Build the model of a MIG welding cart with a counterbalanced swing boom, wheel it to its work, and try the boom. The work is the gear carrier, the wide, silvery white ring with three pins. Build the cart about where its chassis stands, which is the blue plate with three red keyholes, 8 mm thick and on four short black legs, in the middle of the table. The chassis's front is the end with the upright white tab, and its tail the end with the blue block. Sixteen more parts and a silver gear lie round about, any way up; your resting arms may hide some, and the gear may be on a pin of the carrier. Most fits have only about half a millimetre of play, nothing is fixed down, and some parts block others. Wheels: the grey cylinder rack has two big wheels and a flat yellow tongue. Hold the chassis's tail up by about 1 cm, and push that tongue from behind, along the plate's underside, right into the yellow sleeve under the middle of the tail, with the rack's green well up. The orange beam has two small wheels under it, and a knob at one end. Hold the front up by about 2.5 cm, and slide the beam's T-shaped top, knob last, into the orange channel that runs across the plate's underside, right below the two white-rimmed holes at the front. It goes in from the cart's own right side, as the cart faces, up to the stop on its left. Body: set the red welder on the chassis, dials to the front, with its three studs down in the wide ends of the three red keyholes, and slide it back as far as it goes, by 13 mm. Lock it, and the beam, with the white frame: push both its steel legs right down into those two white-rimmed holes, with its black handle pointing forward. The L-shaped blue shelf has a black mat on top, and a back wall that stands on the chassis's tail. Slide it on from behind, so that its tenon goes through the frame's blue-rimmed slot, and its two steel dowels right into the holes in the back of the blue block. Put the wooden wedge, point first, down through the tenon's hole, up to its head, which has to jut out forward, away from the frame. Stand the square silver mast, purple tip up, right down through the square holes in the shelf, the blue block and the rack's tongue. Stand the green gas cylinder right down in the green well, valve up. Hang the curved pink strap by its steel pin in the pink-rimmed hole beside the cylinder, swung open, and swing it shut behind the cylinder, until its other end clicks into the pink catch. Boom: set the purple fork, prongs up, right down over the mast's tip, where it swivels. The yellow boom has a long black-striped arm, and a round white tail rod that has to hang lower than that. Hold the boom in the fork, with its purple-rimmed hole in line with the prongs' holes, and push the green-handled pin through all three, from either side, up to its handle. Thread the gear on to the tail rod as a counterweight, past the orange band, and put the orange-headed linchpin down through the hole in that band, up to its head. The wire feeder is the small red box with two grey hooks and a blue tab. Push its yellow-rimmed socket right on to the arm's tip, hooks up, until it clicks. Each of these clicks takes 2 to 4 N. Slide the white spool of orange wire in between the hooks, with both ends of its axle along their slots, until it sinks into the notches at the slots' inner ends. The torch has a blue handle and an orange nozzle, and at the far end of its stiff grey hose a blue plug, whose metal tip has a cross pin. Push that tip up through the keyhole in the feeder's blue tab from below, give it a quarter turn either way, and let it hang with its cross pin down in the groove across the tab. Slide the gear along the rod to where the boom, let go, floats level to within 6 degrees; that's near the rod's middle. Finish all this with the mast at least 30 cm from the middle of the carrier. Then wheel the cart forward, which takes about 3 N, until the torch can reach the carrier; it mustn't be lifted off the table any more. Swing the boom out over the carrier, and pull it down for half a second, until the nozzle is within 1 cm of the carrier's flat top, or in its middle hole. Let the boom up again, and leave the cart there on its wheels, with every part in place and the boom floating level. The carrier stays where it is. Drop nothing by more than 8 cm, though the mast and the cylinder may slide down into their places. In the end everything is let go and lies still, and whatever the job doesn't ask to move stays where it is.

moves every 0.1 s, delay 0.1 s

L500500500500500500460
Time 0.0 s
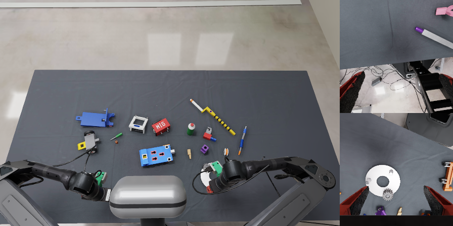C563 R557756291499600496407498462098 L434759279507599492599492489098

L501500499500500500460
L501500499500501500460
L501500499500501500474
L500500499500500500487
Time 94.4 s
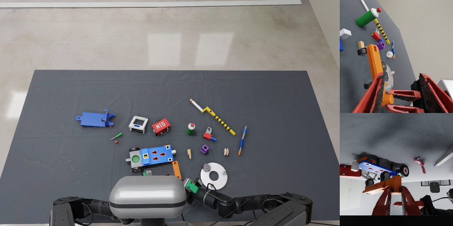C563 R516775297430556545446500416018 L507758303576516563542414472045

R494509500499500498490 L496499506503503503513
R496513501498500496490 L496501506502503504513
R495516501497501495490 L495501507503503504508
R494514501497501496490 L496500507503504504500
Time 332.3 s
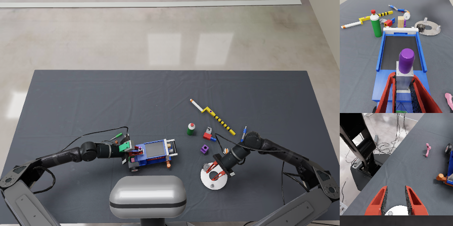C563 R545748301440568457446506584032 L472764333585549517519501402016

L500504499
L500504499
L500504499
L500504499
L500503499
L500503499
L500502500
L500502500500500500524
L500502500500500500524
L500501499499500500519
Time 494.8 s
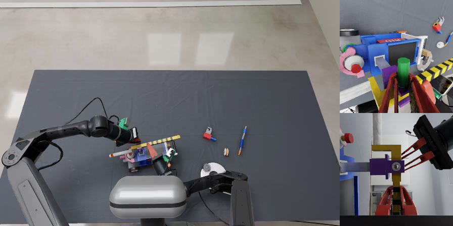C563 R478747336451499587502400499012 L470746337551586506584449519012

hold
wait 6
R500501500499500503490
R500500499499501501490
hold
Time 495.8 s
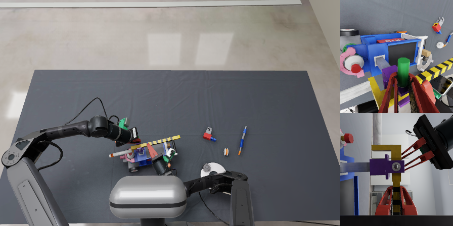C563 R478747336451499587502400500012 L470746337551586507584449519012

hold
hold
hold
R500500500500500500514 L500500500499500500524
R500500500500500500512 L500500499499500500524
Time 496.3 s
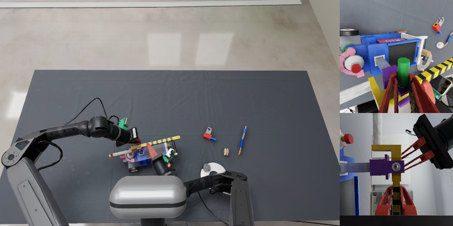C563 R478747336451499587502400500012 L470746337551586506584449519014

R500500500500500500509 L499500502500500501519
L499500503
L499500503
L500500503
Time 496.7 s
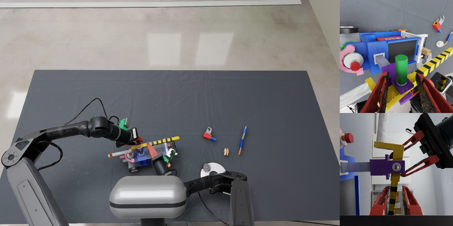C563 R479747336452499588502400500022 L470746336552585505583448520035

L500500502
R502498495 L498497501
R505496490 L496494501
R507495488 L495493500
R510497489 L494492501
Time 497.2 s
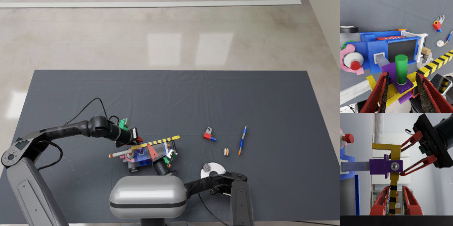C563 R479746334452499587502400500022 L470745336552586505584449519035

R513499491498500498500 L494492502
R515501491498500497500 L492492502
R514500491498499498500 L492491502
R513501492498499498500 L492492502
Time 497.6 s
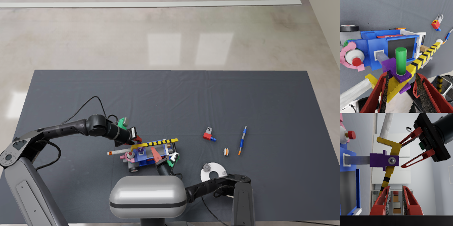C563 R484745330451500587501400501022 L469742335552586504584449519035

R514504495497500496515 L493493502
R515506497496500496515 L494495502
R516506498496499496509 L495496502
R517505499497499495500 L495496501
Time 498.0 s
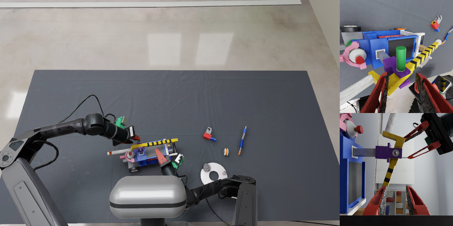C563 R488746328451505587497400504035 L468740336552586505584449519035

R517504500497500495500 L495496501
R517504500497500495500 L495496502
R516504499497499495500 L496496501
R516505500497499495511 L496497501
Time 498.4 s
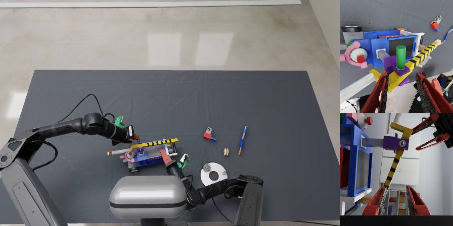C563 R494748328450512586491401509036 L467739336552586505584449520035

R516505500497500495511 L496498502
R516505499496500495507 L497499501
R516505499496499495500 L497500501
R517505500496499494500 L497500501
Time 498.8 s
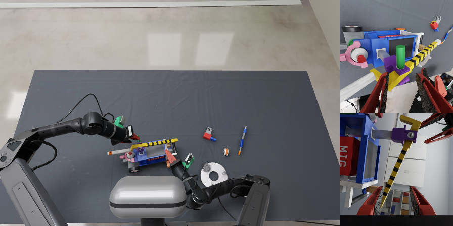C563 R500750328451520585484402514047 L467739336552586505584449519035

R517506500496500494500 L497500501
R513504500497500496500 L498499501
R512504500497500496512
R514505499496500495512
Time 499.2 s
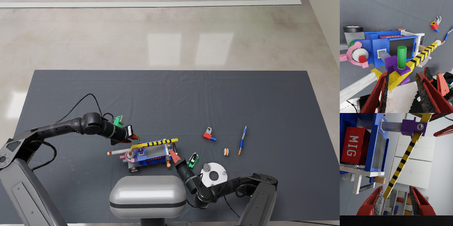C563 R505752328452527583478404518049 L466739336551586505584449520035

R516505499496500494507
R516506499496500494500
R516506499496499494500
R515505499496499495500
